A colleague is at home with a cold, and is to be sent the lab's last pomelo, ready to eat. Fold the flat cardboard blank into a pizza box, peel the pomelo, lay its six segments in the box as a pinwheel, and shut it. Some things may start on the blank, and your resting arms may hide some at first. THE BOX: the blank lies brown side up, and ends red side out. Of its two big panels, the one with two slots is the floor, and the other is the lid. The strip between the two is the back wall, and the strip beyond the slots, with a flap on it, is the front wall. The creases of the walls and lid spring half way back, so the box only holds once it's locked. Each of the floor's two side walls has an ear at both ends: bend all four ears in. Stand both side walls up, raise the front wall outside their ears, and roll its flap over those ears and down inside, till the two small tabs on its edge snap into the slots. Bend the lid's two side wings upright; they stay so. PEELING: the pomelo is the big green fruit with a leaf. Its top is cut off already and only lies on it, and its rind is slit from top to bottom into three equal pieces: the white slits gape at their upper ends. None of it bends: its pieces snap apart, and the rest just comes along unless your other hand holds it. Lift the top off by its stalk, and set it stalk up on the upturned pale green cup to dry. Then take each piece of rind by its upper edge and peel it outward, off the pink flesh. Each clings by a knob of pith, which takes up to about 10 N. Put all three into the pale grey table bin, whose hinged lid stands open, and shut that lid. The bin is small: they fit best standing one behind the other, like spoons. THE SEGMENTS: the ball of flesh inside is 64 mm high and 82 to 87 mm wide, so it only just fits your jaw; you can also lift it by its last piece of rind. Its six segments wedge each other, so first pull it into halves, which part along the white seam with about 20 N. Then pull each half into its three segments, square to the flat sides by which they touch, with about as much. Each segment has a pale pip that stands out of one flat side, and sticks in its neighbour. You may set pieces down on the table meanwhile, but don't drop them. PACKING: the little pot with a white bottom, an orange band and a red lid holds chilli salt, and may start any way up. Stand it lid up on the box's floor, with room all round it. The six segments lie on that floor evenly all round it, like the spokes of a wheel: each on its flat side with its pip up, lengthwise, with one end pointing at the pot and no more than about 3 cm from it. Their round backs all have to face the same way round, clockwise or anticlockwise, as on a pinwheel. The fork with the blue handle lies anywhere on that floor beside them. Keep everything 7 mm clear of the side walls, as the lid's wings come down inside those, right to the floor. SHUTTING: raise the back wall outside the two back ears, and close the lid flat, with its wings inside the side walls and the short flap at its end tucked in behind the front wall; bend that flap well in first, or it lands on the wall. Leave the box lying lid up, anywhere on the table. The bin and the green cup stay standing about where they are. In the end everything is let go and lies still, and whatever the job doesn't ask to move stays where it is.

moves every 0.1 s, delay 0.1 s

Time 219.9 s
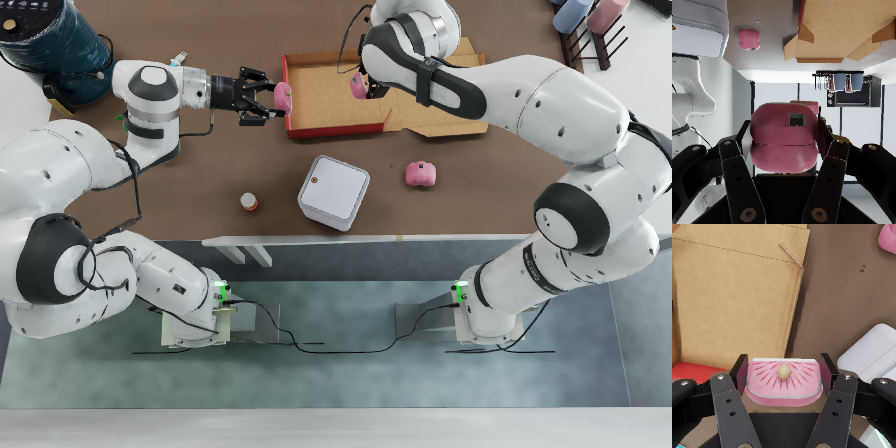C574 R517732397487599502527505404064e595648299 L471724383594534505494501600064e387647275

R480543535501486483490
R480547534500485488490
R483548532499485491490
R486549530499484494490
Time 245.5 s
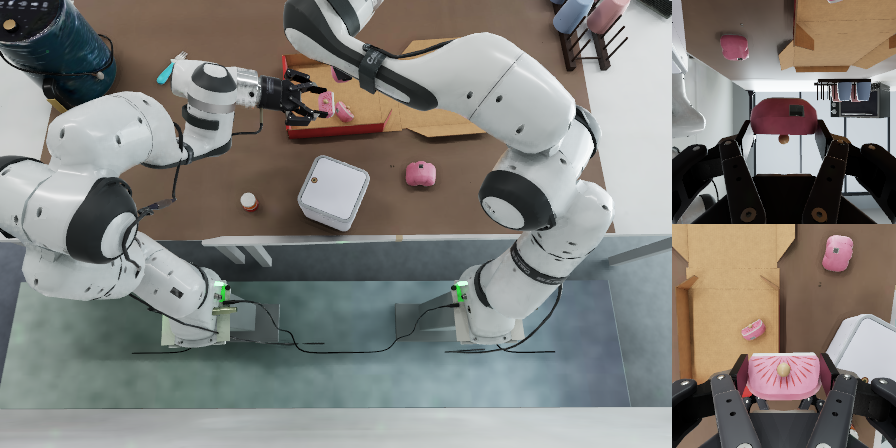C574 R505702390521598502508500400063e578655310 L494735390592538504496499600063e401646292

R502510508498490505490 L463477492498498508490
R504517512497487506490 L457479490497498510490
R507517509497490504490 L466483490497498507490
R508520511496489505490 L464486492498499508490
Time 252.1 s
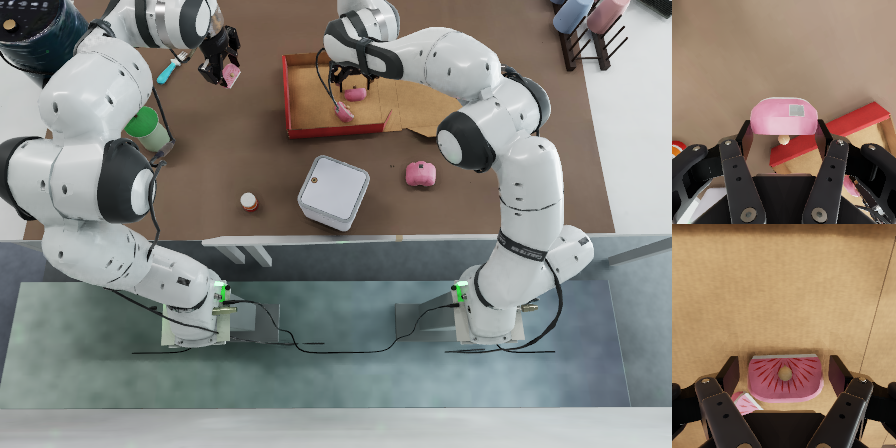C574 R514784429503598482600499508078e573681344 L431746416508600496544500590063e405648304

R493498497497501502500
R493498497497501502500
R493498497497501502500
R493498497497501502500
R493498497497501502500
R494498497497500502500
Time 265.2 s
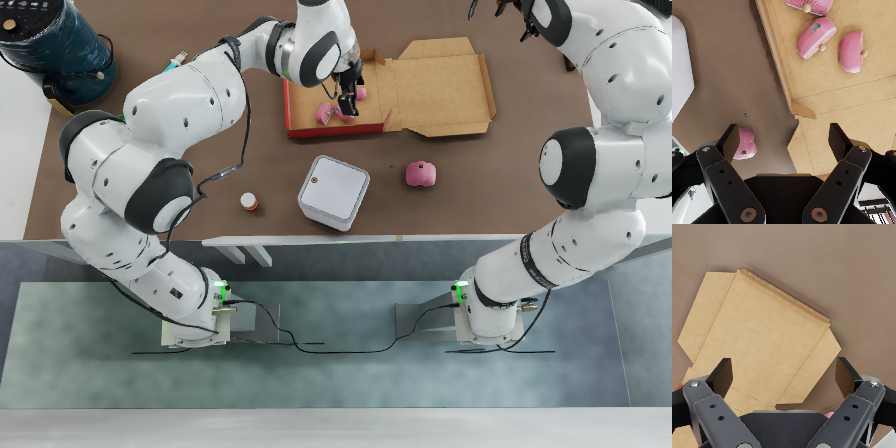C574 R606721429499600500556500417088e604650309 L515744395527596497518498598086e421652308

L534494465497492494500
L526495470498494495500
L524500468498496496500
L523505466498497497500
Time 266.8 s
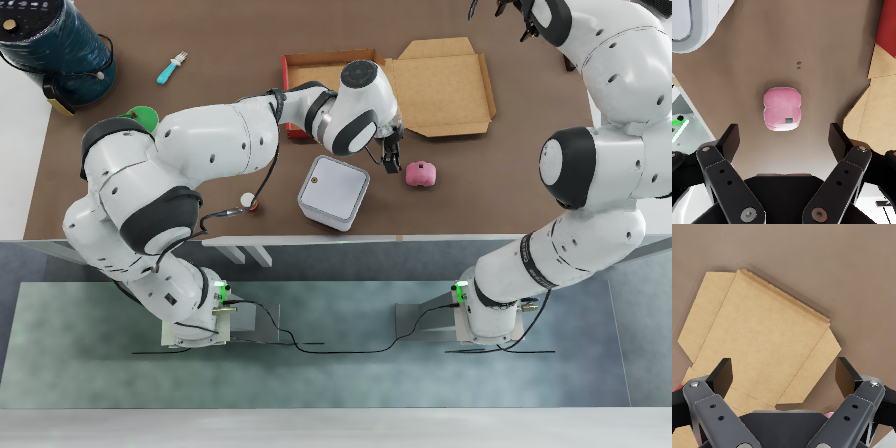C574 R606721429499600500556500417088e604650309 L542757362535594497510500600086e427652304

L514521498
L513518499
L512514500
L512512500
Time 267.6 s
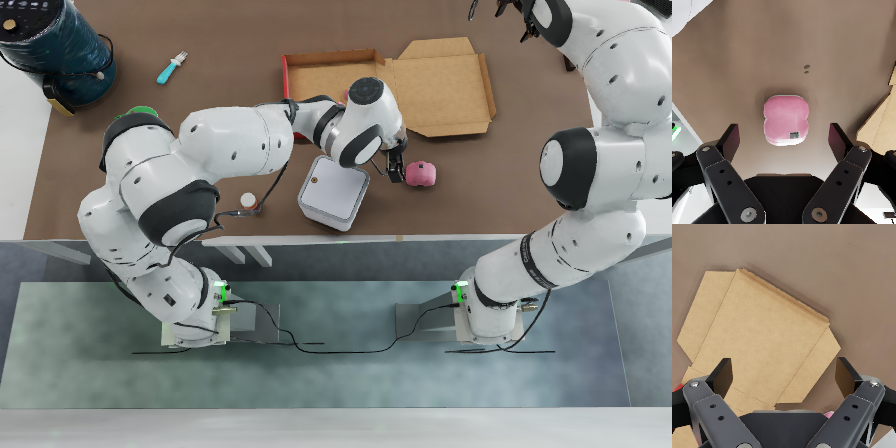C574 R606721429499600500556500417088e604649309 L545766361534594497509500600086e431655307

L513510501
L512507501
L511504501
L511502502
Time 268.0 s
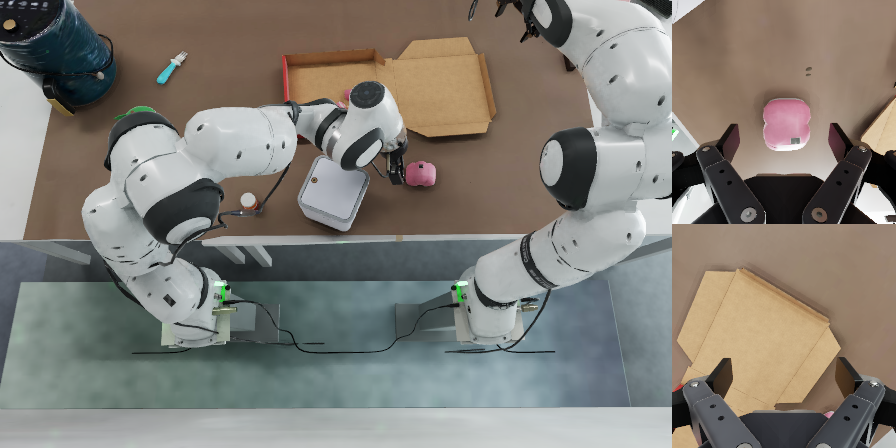C574 R606721429499600500556500417088e604649309 L545769361534594497509500600086e432656308

L510501502
L510500502
L510501502
L510501502
L510501502
L510501502
L510501502
L509501501
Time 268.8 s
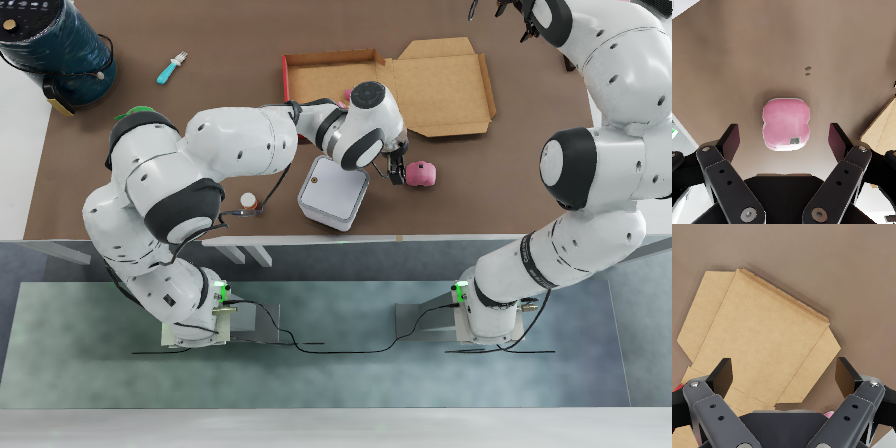C574 R606721429499600500556500417088e604649309 L546768361534594498509499600086e433656309

L507501501
L504501500
hold
hold
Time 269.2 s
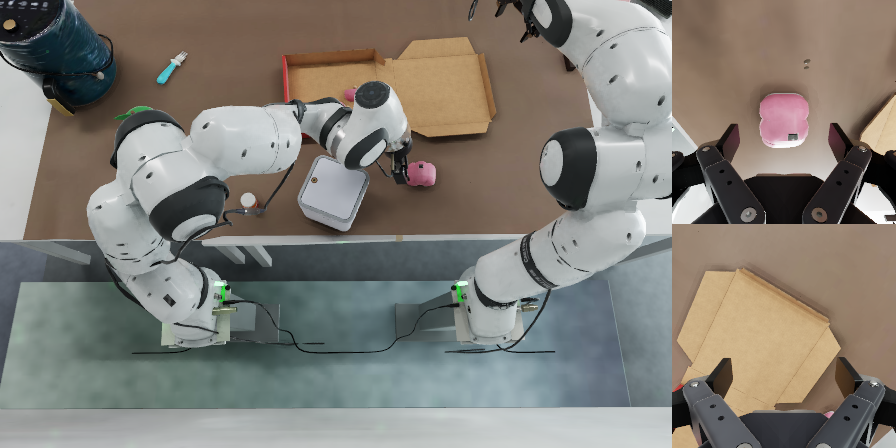C574 R606721429499600500556500417088e604649309 L548769361535594497509499600086e434657310

hold
hold
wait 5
L502510499
L506520499
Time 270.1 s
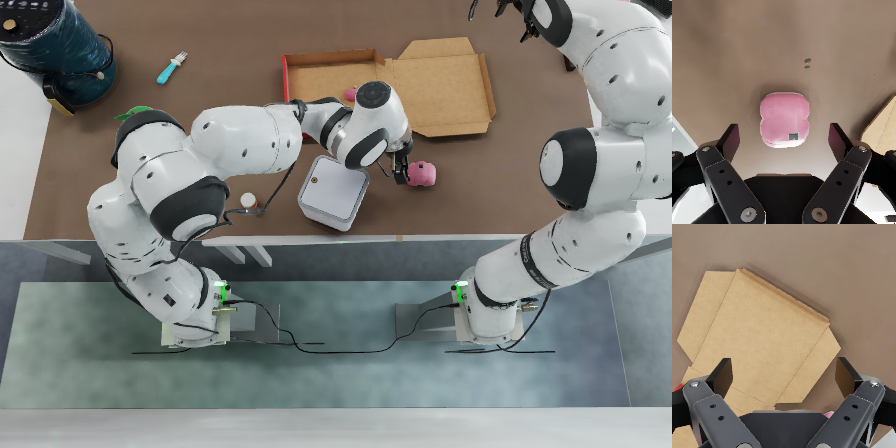C574 R606721429499600500557500417088e604649309 L548769361534594497509500600086e435658310

L509527499
L513531500501501499500
L514529502
L514526503
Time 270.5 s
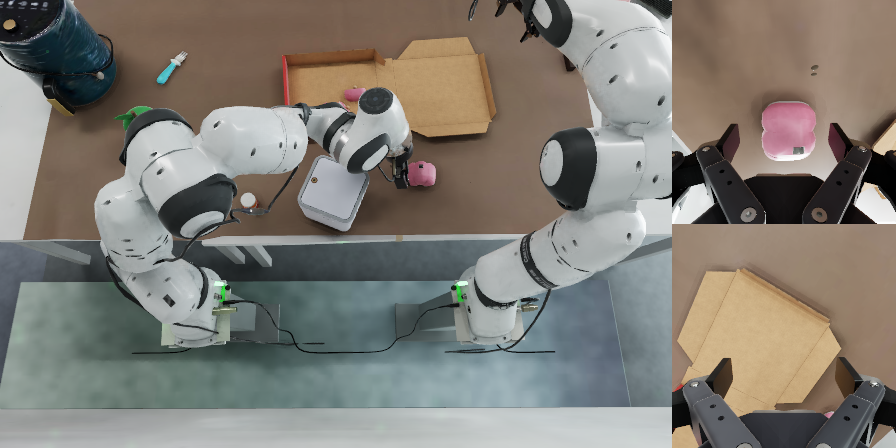C574 R606721429499600500557500417088e604649309 L549776360533594496510500600086e437659312

L513522503
L512519504
L510515504
L508513504
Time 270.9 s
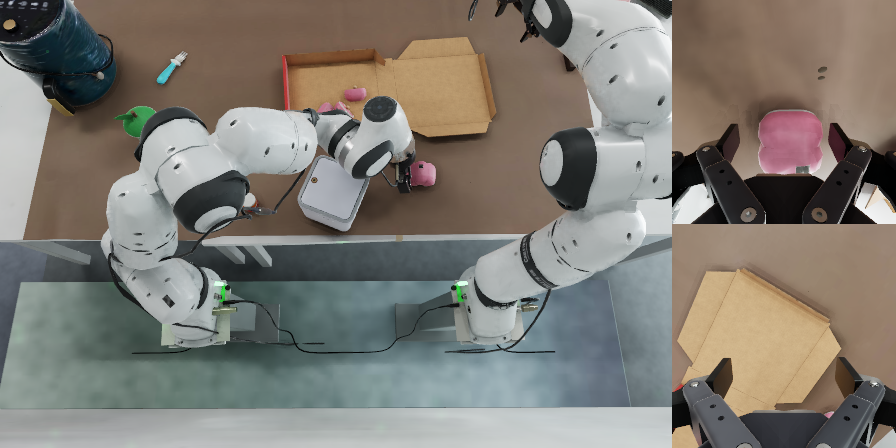C574 R606721429499600500557500417088e604649309 L552782359533594496510501599086e441663314

L506508505
L504505505
L503502505
L502501505
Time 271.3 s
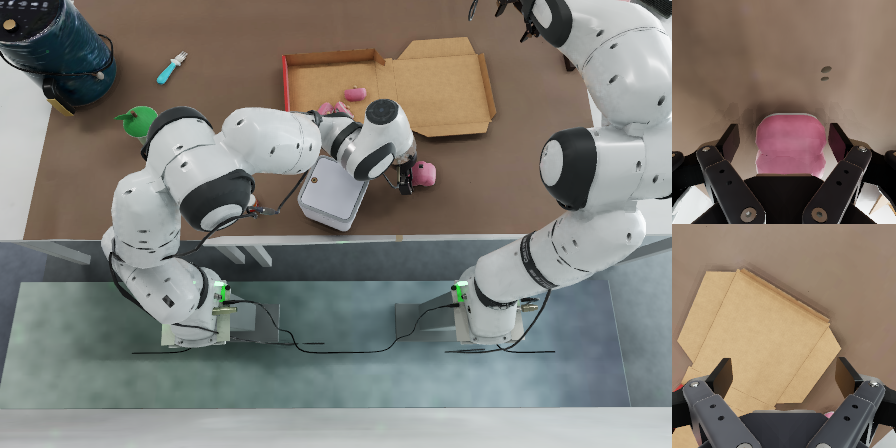C574 R606721429499600500557500417088e604649309 L553785359533594496510501599086e442664316

L502501505
L501502504
L501502503502499499460
L501502503501499499460
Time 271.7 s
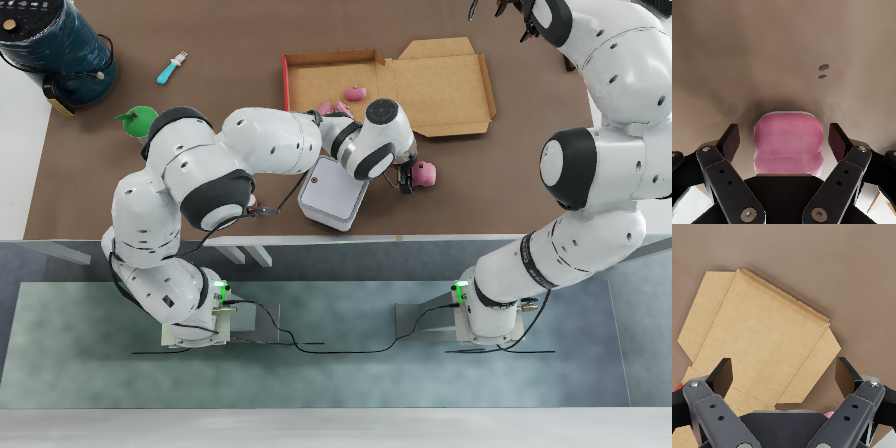C574 R606721429499600500557500417088e604649309 L554784360534594496510500599084e443664316

L500502503501499499460
L500503502501500500460
L500503502501500500460
L500503502501500500460
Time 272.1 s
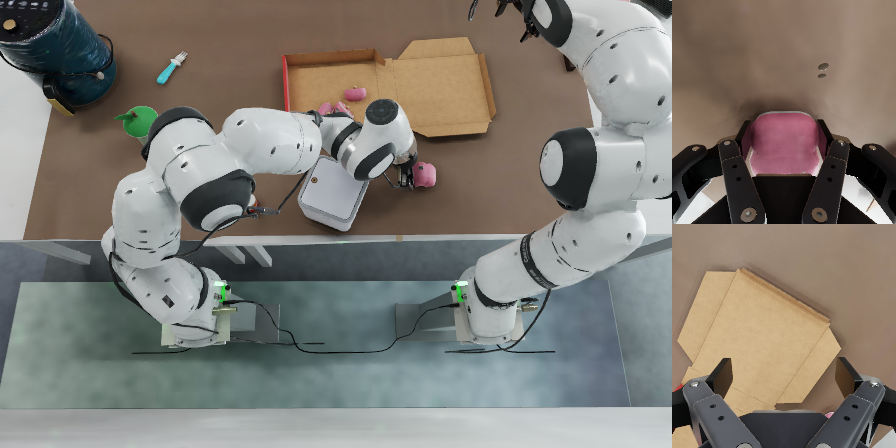C574 R606721429499600500557500417088e604649309 L554784360534594497510500599064e443664315

L500503502501500500460
L500503502
L500503502
L499503502
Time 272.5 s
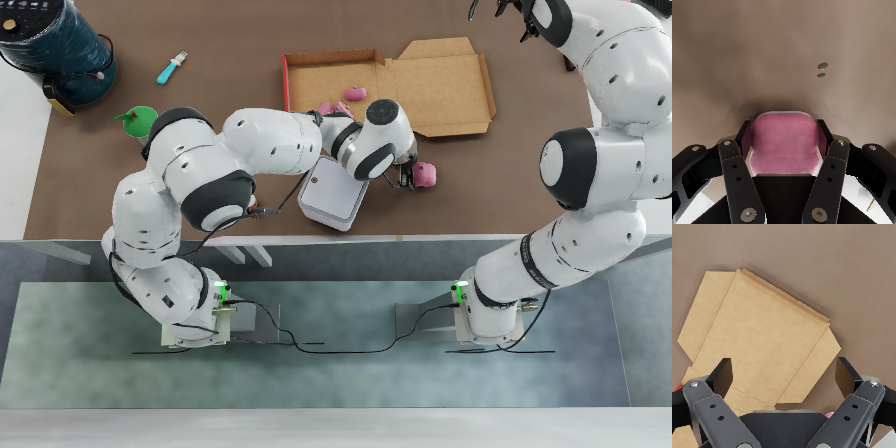C574 R606721429499600500557500417088e604649309 L554784360534594497510500599064e443664315

L499503502
L499503502
L499503502
L499503502
L499503502
L499488502
L499473502
L499458501
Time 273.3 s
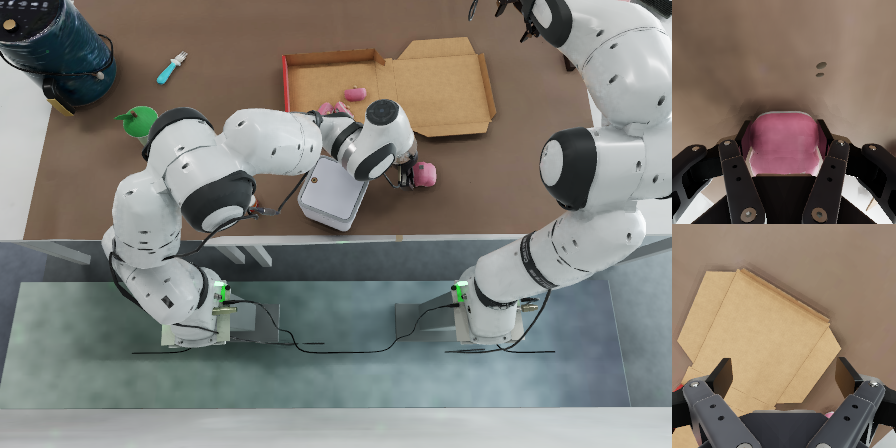C574 R606721429499600500557500417088e604649309 L554784361534594497510499599064e443664315

R487497493499503504500 L495446500500499498490
R473495486497505509500 L490438499499499497490
R463493480496507512500 L485437498499499496490
R457490473494509514500 L475443500498499492490
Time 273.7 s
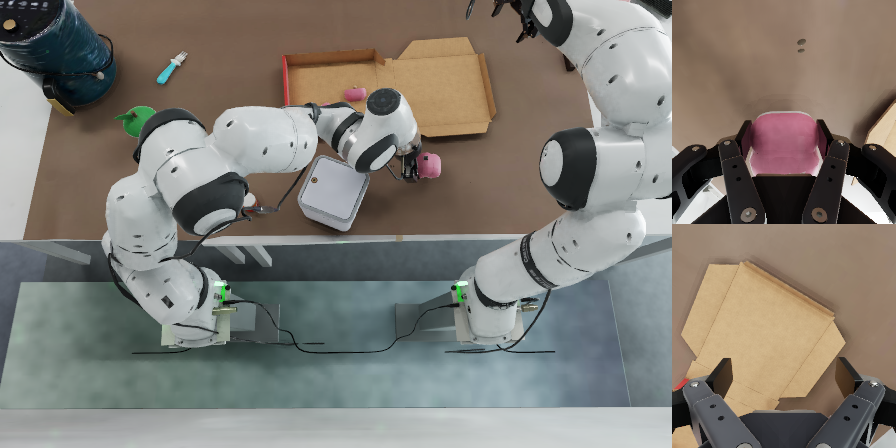C574 R601721428493600499555503417087e604649308 L555771364537593500509497600064e438661312

R455487469493510514500 L466451502497498488490
R455486468493510514500 L460460502497499486490
R455486467493510515500 L456466504499499484490
R455487467493511515500 L456469504500499483490
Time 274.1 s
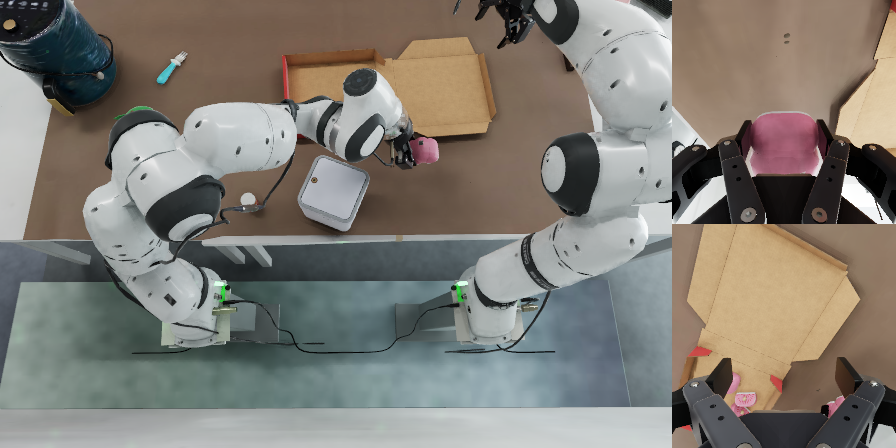C574 R587719422479598494548505413087e604649306 L549760368549587498505499600064e430655308

R456488467493511515500 L458472503501499483490
R456488466493511515500 L459472503501499483490
R455487465493510515500 L460471504501499483490
R456487466493510514500 L461470504501499483490
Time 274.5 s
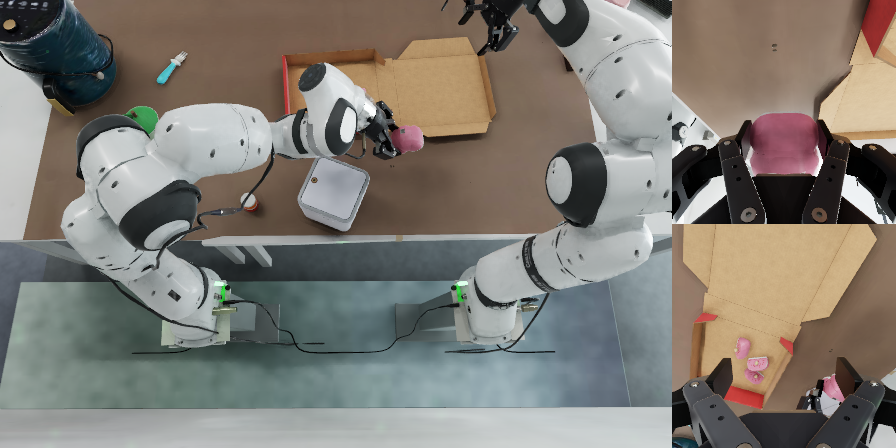C574 R576717416465593492541507409087e605648302 L539755372561579499503499600064e424651304

R456487466493510514500 L462469504501499483490
R455487467493510515500 L463467503501500482490
R456487469494510515500 L464466503501500482490
R456488470494510515500 L464465503501500481490
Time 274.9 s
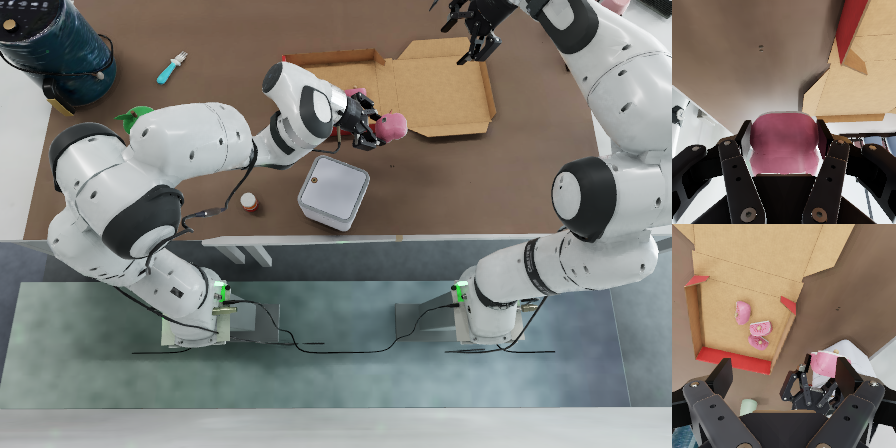C574 R563714408451587489533507406087e606647296 L530750378573569502499498600064e418649300

R456488470494511515500 L464464503501500480490
R457488470494511514500 L466464503501499480490
R456487470494511515500 L466464504501499479490
R456486469493510515500 L467463504502499478490
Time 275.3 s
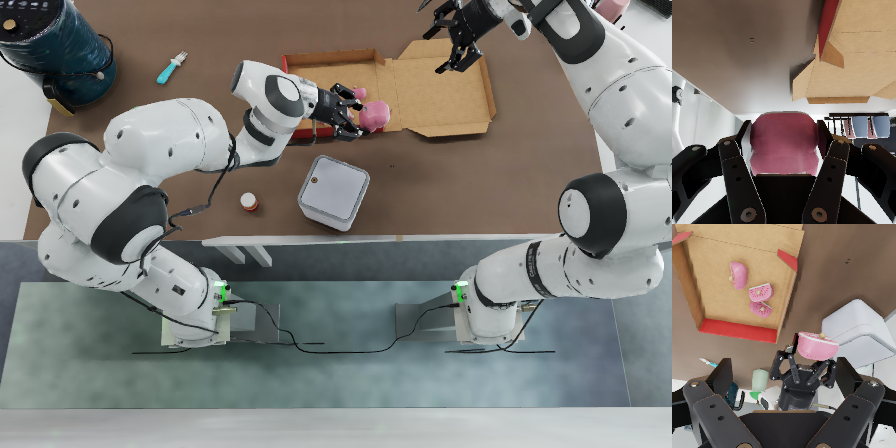C574 R550712402438578489524506403087e607646291 L519745382582557503497500600064e412647297

R457486470493510515500 L468462504502499478490
R458487470493510515500 L468462506502498478490
R457486470494510515500 L468460507503497478490
R458486470494510514500 L469460507503497478490
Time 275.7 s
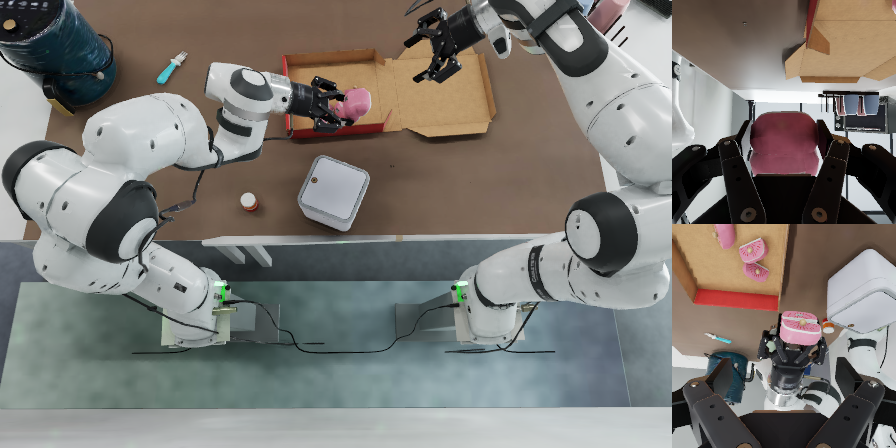C574 R537709395426567491516504401087e608646285 L510740387591542503495502600064e409647296

R462495476495508510500 L478465502504498483490
R468502482496506506500 L488471497504498488490
R474506488497504503500 L496475494504499491490
R482504492497503502500 L501476491504499492490
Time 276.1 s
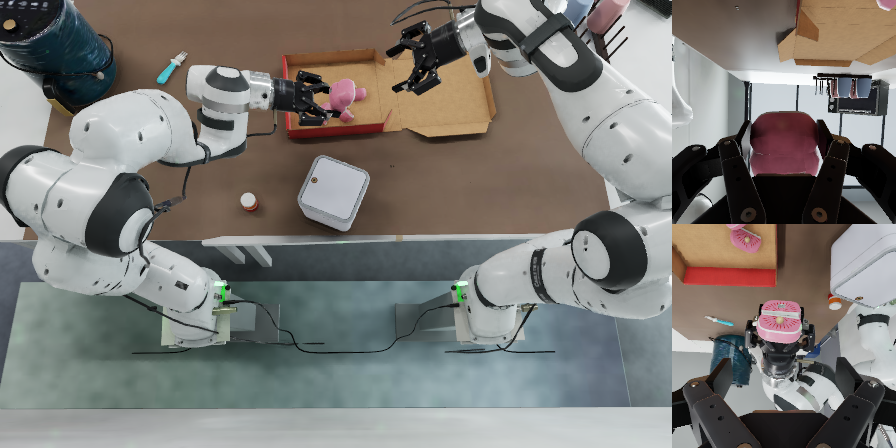C574 R526710390420560494509502400087e609646280 L503736390595532505494503600064e407646296

R484502494498502502500 L501477492504499493490
R485500496498502502500 L500477492504499493490
R485500497498502502500 L500477492504499493490
R485501497498501502500 L500477492504499493490
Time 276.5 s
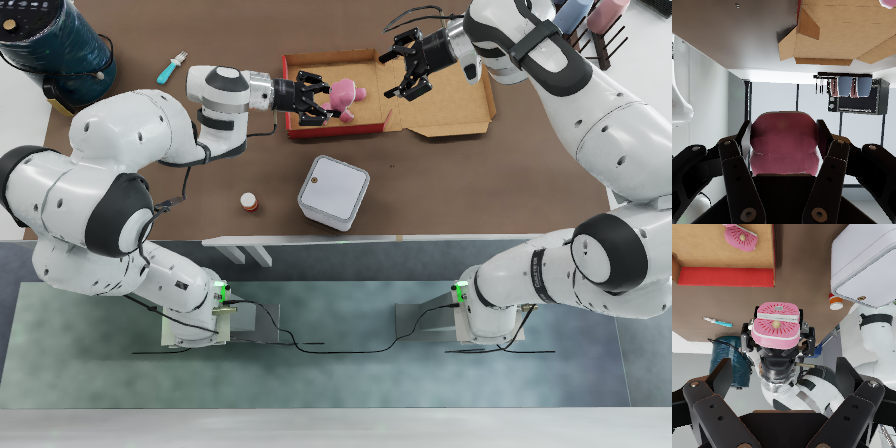C574 R523712389420560494509501400087e609646280 L503736390595532505494504600064e406646296

R485501498 L500477492504499493490
R485502499 L500477492504499493490
R485502500 L500477492504499493490
R485502501 L499481493504499495490
